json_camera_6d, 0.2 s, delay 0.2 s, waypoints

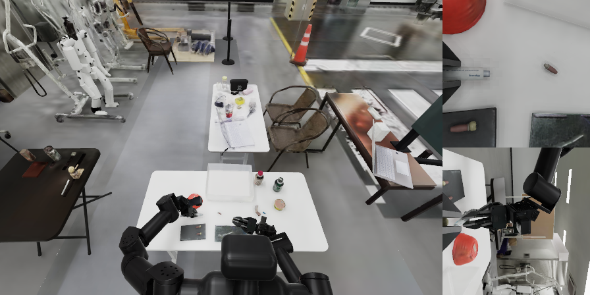R 82 432 1137, -95 -26 17, 31 -70 64, 10. L -172 435 1254, 41 59 70, 8 74 -67, 17. Camera 1263, 2 -68 -74
{"right": {"position": [0.082, 0.432, 1.137], "rotation": [0.048, -0.664, -0.746, 0.310, -0.700, 0.643], "gripper": 0.010}, "left": {"position": [-0.172, 0.435, 1.254], "rotation": [0.908, -0.330, -0.260, 0.078, 0.740, -0.668], "gripper": 0.017}}

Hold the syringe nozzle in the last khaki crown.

{"right": {"position": [0.082, 0.431, 1.137], "rotation": [0.048, -0.664, -0.747, 0.313, -0.700, 0.642], "gripper": 0.000}, "left": {"position": [-0.176, 0.450, 1.268], "rotation": [0.908, -0.332, -0.254, 0.082, 0.738, -0.670], "gripper": 0.000}}
